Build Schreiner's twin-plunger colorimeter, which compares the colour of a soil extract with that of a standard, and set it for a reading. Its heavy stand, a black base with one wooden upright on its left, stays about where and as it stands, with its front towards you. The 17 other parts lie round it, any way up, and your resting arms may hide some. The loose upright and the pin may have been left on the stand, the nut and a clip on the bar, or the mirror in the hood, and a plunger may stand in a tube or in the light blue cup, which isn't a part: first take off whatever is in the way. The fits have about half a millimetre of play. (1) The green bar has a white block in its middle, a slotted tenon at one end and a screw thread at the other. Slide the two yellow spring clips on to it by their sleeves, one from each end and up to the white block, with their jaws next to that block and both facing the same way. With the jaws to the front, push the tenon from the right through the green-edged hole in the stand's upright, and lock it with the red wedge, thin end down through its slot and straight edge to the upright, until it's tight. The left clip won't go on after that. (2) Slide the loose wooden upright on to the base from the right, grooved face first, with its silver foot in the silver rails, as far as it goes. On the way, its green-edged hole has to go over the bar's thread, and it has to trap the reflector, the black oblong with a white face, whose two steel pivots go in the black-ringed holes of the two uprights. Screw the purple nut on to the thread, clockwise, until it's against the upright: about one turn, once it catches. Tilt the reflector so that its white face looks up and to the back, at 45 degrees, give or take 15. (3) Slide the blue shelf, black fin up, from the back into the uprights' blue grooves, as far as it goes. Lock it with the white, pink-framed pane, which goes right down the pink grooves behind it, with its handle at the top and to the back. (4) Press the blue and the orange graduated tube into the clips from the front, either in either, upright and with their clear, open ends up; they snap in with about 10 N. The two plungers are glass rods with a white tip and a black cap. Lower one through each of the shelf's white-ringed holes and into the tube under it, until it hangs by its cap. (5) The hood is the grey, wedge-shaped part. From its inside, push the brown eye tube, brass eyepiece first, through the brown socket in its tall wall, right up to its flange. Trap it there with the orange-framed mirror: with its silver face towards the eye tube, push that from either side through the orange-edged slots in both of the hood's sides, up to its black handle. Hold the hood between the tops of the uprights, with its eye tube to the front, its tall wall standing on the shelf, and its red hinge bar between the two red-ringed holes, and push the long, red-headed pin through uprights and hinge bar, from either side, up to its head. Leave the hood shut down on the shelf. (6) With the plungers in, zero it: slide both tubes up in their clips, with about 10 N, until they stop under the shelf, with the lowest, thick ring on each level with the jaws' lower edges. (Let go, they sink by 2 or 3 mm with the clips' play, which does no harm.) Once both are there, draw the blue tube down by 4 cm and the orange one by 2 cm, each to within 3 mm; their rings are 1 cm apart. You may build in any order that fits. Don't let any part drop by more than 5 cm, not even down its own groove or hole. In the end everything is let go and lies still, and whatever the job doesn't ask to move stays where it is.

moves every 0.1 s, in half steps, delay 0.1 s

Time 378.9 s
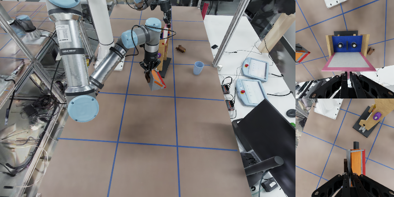C555 R505673423495600498595505532007 L543651519528595486533504594009

L502502499
L500502500
L500502500
L500502500
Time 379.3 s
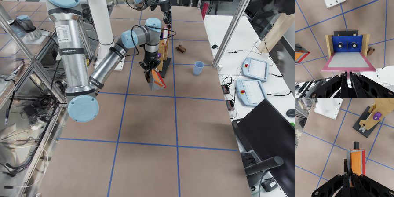C555 R505673423495600498595505532007 L543652519528595486533504594009

L500502500
L500504500
hold
L500504500
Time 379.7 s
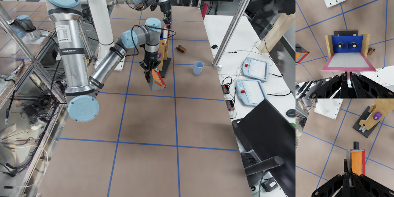C555 R505673423495600498595505532007 L543652519528595486533504594009

hold
L500502500
L500502500
L500504500
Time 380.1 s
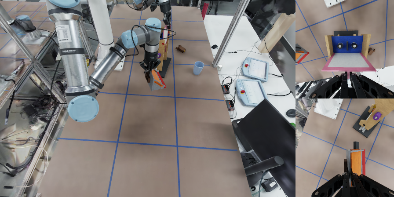C555 R505673423495600498595505532007 L543653519528595486533504594009

hold
L500504500
hold
L500504500
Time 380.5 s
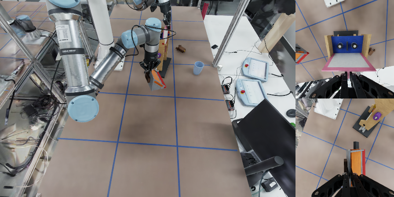C555 R505673423495600498595505532007 L543654519528595486533504594009

hold
L500504500
hold
L500502500
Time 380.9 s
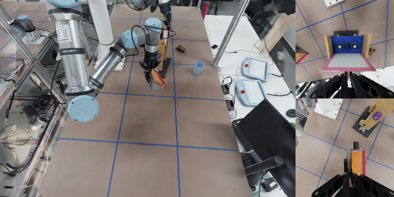C555 R505673423495600498595505532007 L543654519528595486533504594009

L500502500
L500504500
hold
L500504500
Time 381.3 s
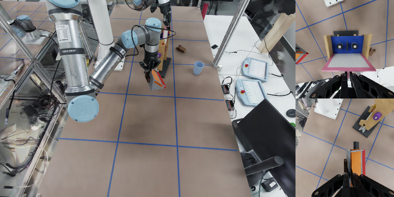C555 R505673423495600498595505532007 L543655519528595486533504594009

L500504500
L500504500
L500504500
L500504500
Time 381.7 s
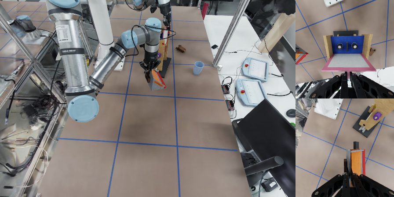C555 R505673423495600498595505532007 L543656519528595486533504594009

L500504500
L500504500
L500504500
L500504500
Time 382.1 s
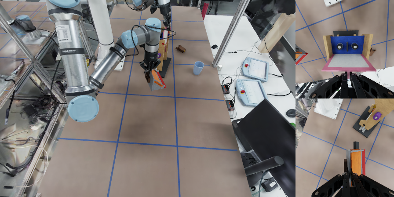C555 R505673423495600498595505532007 L543656519528595486533504594009

L500504500
L500504500
L500504500
L500504500
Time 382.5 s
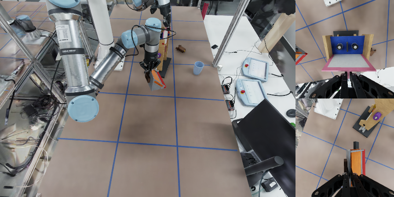C555 R505673423495600498595505532007 L543657519528595486533504594009

L500504500
L500504500
L500504500
L500504500
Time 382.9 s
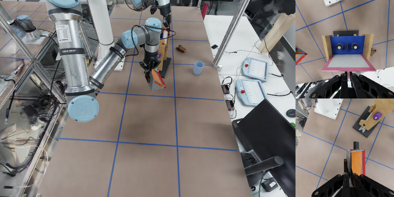C555 R505673423495600498595505532007 L543658519528595486533504594009

L500504500
L500504500
L500504500
L500504500
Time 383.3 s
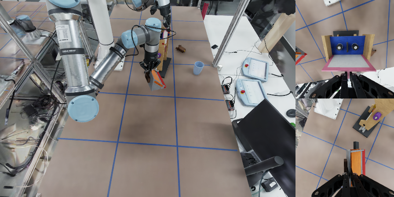C555 R505673423495600498595505532007 L543658519528595486533504594009

L500504500
L500504500
L500504500
L500504500
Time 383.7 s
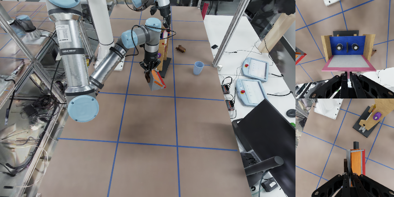C555 R505673423495600498595505532007 L543659519528595486533504594009

L500504500
L500504500
L500504500
L500504500
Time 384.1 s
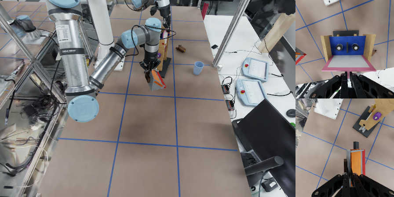C555 R505673423495600498595505532007 L543660519528595486533504594009

L500506500
L500506500
L500506500
L500504500
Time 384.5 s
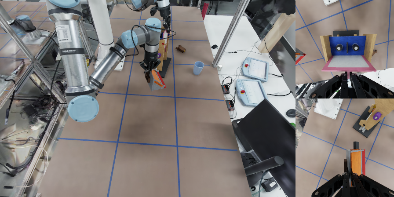C555 R505673423495600498595505532007 L543661519528595486533504594009

L500504500
L500504500
L500504500
L500504500
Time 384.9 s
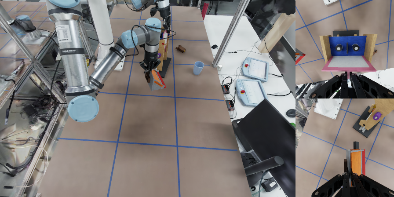C555 R505673423495600498595505532007 L543661519528595486533504594009

L500504500
L500504500
L500504500
L500504500
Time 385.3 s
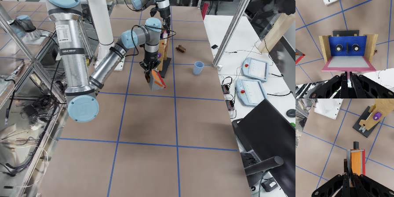C555 R505673423495600498595505532007 L543662519528595486533504594009

L500504500
L500504500
L500506500
L500506500
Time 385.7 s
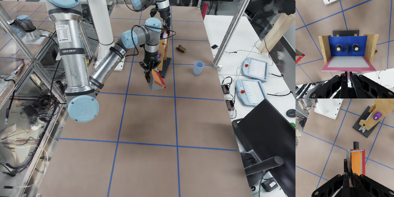C555 R505673423495600498595505532007 L543663519528595486533504594009

L500506500
L500504500
L500504500
L500504500
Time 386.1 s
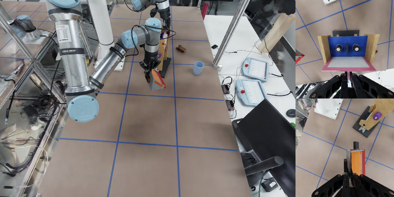C555 R505673423495600498595505532007 L543663519528595486533504594009

L500504500
L500504500
L500504500
L500504500
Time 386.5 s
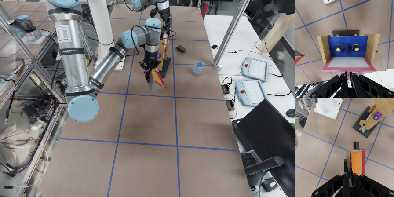C555 R505673423495600498595505532007 L543664519528595486533504594009

L500506500
L501506502
L500506500
L501504502
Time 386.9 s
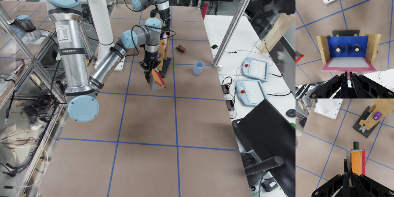C555 R505673423495600498595505532007 L543665519528595486533504594009

L500504500
L500504500
L500506500
L500506500
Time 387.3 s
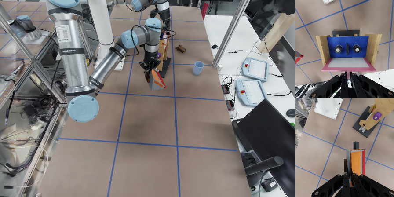C555 R505673423495600498595505532007 L543665519528595486533504594009

L500506500
L500506500
L500504500
L500504500
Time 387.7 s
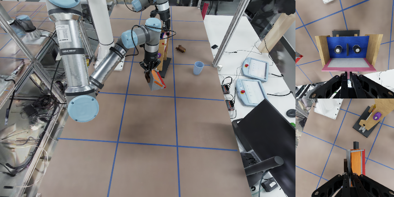C555 R505673423495600498595505532007 L543666519528595486533504594009

L501504502
L501504502
L500506500
L500506500
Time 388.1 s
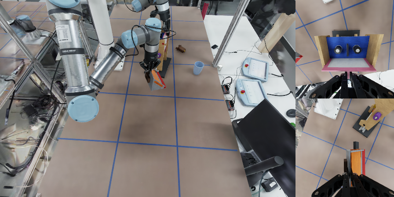C555 R505673423495600498595505532007 L543667519528595486533504594009

L500506500
L500506500
L500506500
L500504500
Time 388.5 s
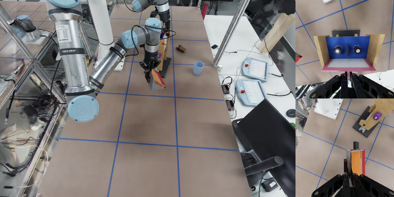C555 R505673423495600498595505532007 L543668519528595486533504594009

L500504500
L500504500
hold
L500504500
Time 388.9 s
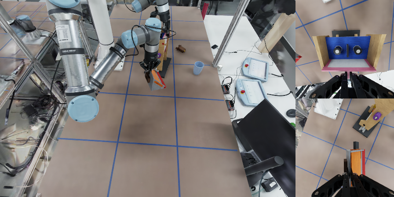C555 R505673423495600498595505532007 L543668519528595486533504594009

hold
L500504500
L500504500
L500504500
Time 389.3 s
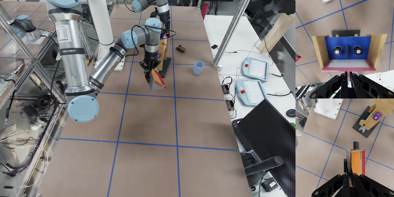C555 R505673423495600498595505532007 L543669519528595486533504594009

L500504500
L500504500
L500504500
L500504500
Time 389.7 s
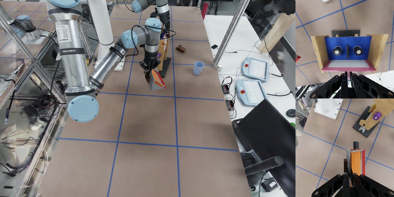C555 R505673423495600498595505532007 L543670519528595486533504594009

L500504500
L500504500
L500504500
L500504500
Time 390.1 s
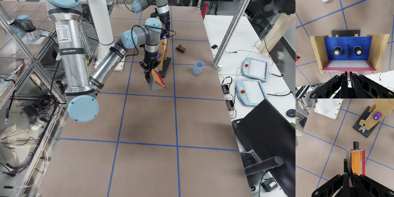C555 R505673423495600498595505532007 L543670519528595486533504594009

L500504500
L500504500
L500504500
L500504500
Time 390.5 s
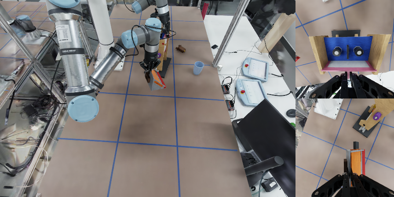C555 R505673423495600498595505532007 L543671519528595486533504594009

L500504500
L500504500
L500504500
L500504500
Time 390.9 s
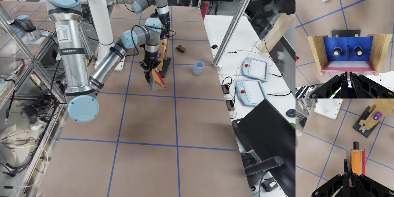C555 R505673423495600498595505532007 L543672519528595486533504594009

L500504500
L500504500
L500504500
L500504500
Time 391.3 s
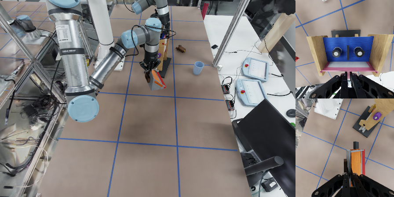C555 R505673423495600498595505532007 L543672519528595486533504594009

L500504500
L500504500
L500504500
L500504500
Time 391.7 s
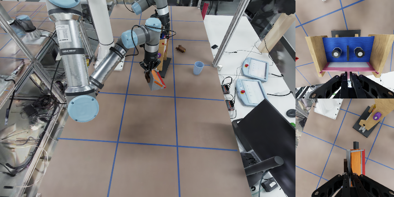C555 R505673423495600498595505532007 L543673519528595486533504594009

L500504500
L500504500
L500504500
L500504500
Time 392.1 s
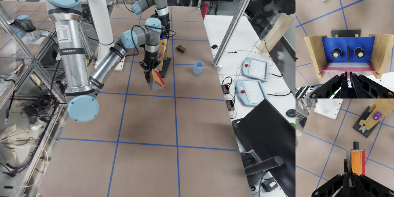C555 R505673423495600498595505532007 L543674519528595486533504594009

L500504500
L500504500
L500504500
L500504500
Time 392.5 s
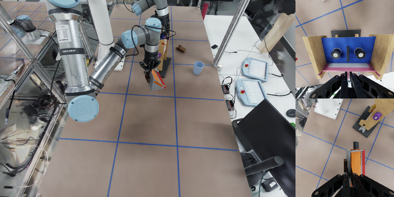C555 R505673423495600498595505532007 L543675519528595486533504594009

L502504499
L500504500
L500504500
L500504500
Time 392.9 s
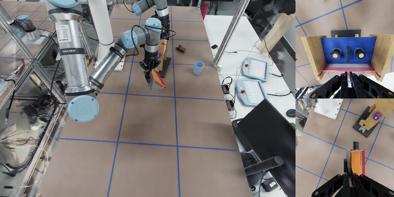C555 R505673423495600498595505532007 L543675519528595486533504594009

L500504500
L500504500
L500504500
L502504499
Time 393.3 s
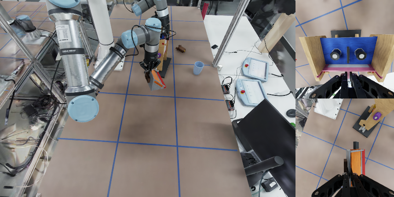C555 R505673423495600498595505532007 L543676519528595486533504594009

L502504499
L502504499
L502504499
L500504500
